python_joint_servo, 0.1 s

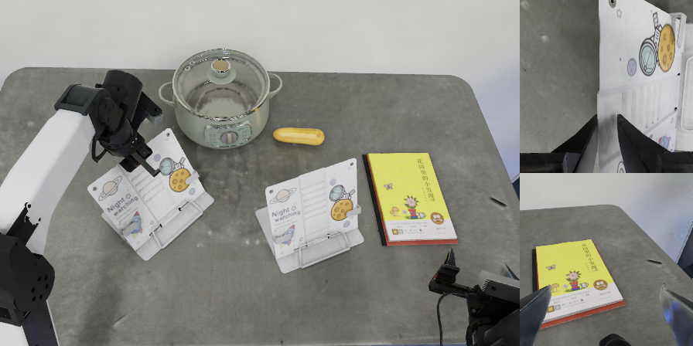R joints -47 25 19 -13 -29 -10, 227 -419 188, 91 -27 -32, -28 -96 1, 88. L joints -12 114 110 -69 -6 31, 441 229 167, 27 3 -96, -64 -74 -21, 15. Camera -8 5 847, 53 -5 -85, 0 -100 5
right.servo_j([-0.818, 0.444, 0.339, -0.222, -0.514, -0.175])
right.gripper.move(0.088)
left.servo_j([-0.209, 1.981, 1.919, -1.211, -0.102, 0.547])
left.gripper.move(0.015)

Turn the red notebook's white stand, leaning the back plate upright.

right.servo_j([-0.820, 0.445, 0.341, -0.233, -0.525, -0.160])
right.gripper.move(0.087)
left.servo_j([-0.207, 1.989, 1.931, -1.222, -0.124, 0.556])
left.gripper.move(0.000)
